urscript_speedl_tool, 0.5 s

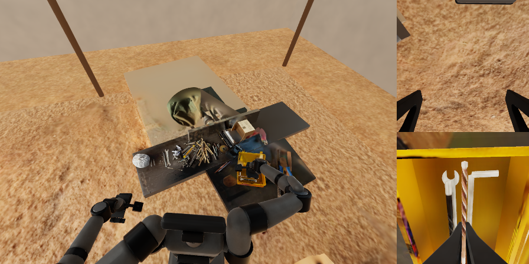R 340 1074 510, 0 100 -1, 15 1 99, 4. L -370 962 264, 0 100 1, -6 1 -100, 89. Camera 1102, 0 77 64, 100 -1 0

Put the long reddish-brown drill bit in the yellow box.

speedl(in_tool([0.000, -0.001, 0.013, 0.00, -0.01, 0.00]), a=5) # right
rq_move(208) # right
speedl(in_tool([0.000, 0.000, 0.000, 0.00, 0.00, 0.00]), a=5) # left
rq_move(2) # left
